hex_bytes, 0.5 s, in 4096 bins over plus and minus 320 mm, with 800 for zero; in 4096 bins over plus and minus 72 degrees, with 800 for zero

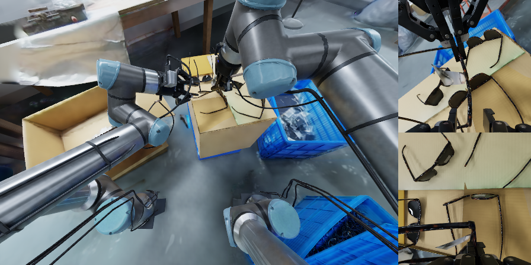R 76 355 396, -9 93 35, 23 36 -91, 5. L -19 389 401, 75 54 37, -1 57 -82, 35. Camera 1108, 0 89 45, 100 0 0

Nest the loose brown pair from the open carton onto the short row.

7FF801802800800800FF97FE8018198057FE8019D4
